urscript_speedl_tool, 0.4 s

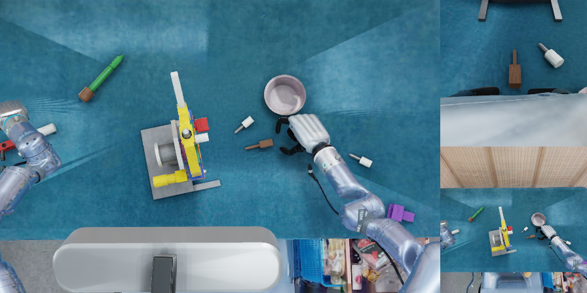R 158 1115 201, -70 69 -16, -22 0 98, 36, tips -17 92 118, -34 118 143, -35 76 91, -47 74 74, -61 70 60. L -509 1100 223, 8 97 -22, -53 23 81, 35, tips 10 93 121, 30 118 147, 31 83 91, 43 84 73, 56 79 58. Camera 1152, 0 99 16, 100 0 0

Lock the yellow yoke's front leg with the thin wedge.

speedl(in_tool([0.003, 0.004, 0.050, 0.00, 0.00, 0.00]), a=5) # right
rq_move(152) # right
set_thumb([0.000, 0.000, 0.000]) # right
set_index([0.000, 0.000, 0.000]) # right
set_middle([0.000, 0.000, 0.000]) # right
set_ring([0.000, 0.000, 0.000]) # right
set_little([0.000, 0.000, 0.000]) # right
speedl(in_tool([0.000, 0.000, 0.000, 0.00, 0.00, 0.00]), a=5) # left
rq_move(151) # left
set_thumb([0.000, 0.000, 0.000]) # left
set_index([0.000, 0.000, 0.000]) # left
set_middle([0.000, 0.000, 0.000]) # left
set_ring([0.000, 0.000, 0.000]) # left
set_little([0.000, 0.000, 0.000]) # left
